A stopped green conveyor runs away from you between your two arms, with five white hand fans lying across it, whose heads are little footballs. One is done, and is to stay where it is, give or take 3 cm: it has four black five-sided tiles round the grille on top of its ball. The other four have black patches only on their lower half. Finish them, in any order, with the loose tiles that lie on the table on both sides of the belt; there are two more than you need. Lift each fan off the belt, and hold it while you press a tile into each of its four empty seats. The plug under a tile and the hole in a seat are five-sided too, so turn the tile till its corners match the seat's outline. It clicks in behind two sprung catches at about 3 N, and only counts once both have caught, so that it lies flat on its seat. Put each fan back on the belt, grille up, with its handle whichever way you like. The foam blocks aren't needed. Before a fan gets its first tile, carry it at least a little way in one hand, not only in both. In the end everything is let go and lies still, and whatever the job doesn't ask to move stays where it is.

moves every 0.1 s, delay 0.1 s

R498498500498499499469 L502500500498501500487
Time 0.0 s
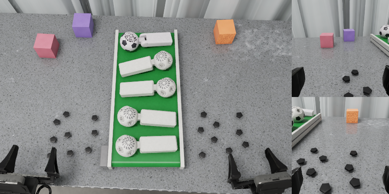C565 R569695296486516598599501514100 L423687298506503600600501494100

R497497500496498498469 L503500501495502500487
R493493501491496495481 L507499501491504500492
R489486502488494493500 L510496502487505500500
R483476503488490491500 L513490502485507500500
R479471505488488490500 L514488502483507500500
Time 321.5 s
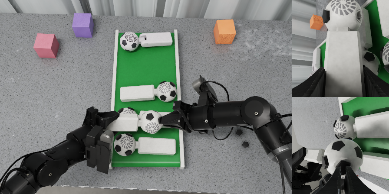C565 R509672311420559513557581484003 L479674311563549560489582444044

R495503499
R493504500499498500500
R492505501498498500500
R492506502
R493505502
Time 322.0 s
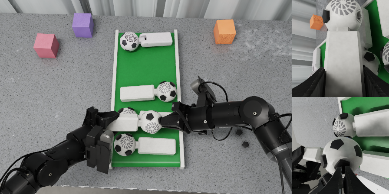C565 R508673310421560512558580483003 L479674311563549560489582444044

R494503502
R495502502
R495502503
R495502503
R496501502
R497500501 L501498500
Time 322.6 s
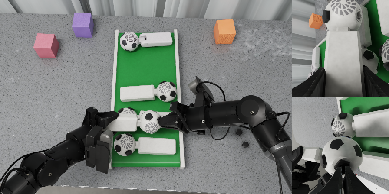C565 R507674311421560511558580483003 L479675311563550560489582444044

R498500500 L502497500
R498500500 L502498500
L502498499
R505495500501501501500 L502498499
R512490499503503501500 L502498499
R522482499506507502500 L502498499
R532475497509510502500 L501499500
R535485499508510498535 L499502501
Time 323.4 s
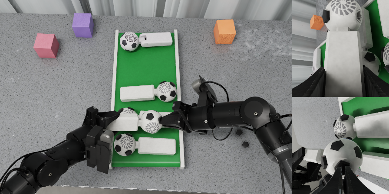C565 R511670310420558517556582484003 L480673311564549560489582444044

R534497501506508494535 L498503501
R534517504502506488522 L498503501
R536529505499505483500 L498503501
R530528504498504485500 L498503501
R532529505497503484500 L498503501
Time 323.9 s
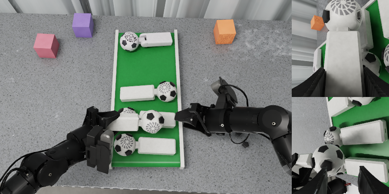C565 R522674312429566525564575484037 L480673311564549560490582444044

R536532506496504482500 L499502500
R536533506496504482500 L499502500
R539533506496504481500
R542533506496504480500
R541531505496504481500
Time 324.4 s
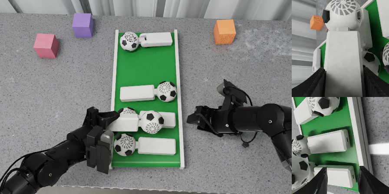C565 R532684314445580524578559481037 L479674311564549559489582444044

R544530504496504481500
R548530503496504480500
R546527502496504480500
R549526501495503479500
R552525501495503478500
